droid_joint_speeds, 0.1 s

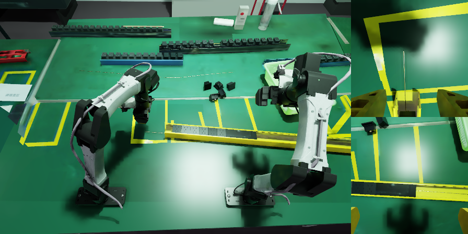R joints -13 77 99 -84 -5 -10, 277 -362 314, 48 -3 -88, -4 -100 1, 94. L joints -28 112 99 -79 -2 -113, 328 147 129, 0 6 -100, 100 -9 -1, 46. Camera -187 7 907, 55 -1 -84, 0 -100 1

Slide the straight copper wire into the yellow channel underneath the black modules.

[0.00, 0.00, 0.00, 0.00, 0.00, 0.00, 0.00, 0.00, -0.03, 0.00, 0.01, -0.06, 0.02, 0.50]
